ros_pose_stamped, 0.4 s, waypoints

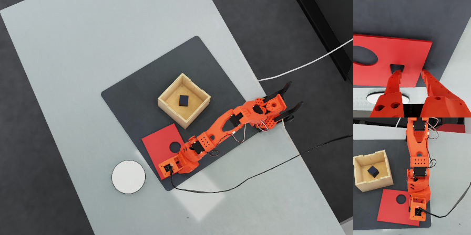R 314 40 17, 44 7 -90, -14 99 0, 28. Camera 414 256 1466, -11 -24 -96, -91 42 0
pose: {position: {x: 0.3140, y: 0.0396, z: 0.0167}, orientation: {x: -0.069, y: 0.971, z: 0.018, w: 0.226}}
gripper: {position: 0.0276}

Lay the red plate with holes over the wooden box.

pose: {position: {x: 0.3178, y: 0.0399, z: 0.0277}, orientation: {x: -0.069, y: 0.970, z: 0.019, w: 0.232}}
gripper: {position: 0.0000}
